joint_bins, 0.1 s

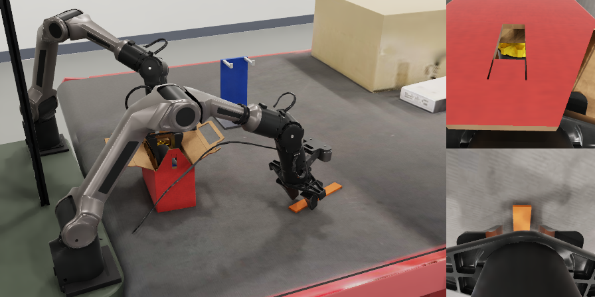R joints 1 132 -99 7 45 -21, 517 -278 19, 27 8 -96, -30 96 0, 52. L joints -46 115 -84 -28 51 63, 250 -81 86, -5 -44 -90, 100 -9 -1, 38. Camera -63 -1136 692, 35 81 -47, 92 -40 0

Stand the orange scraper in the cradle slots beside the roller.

128 128 128 128 128 128 150 128 128 128 128 128 128 73
